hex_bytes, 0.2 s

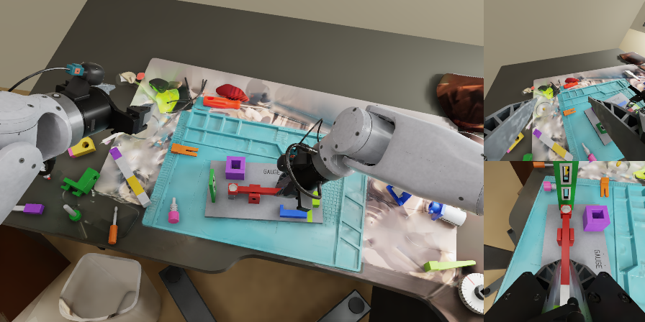R 77 739 329, -51 86 2, 5 1 100, 12. L -190 524 404, 34 60 72, 90 2 -44, 83. Camera 790, 0 88 48, 100 0 0

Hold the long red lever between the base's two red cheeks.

7E4801830800800800FFF800800800800800800000
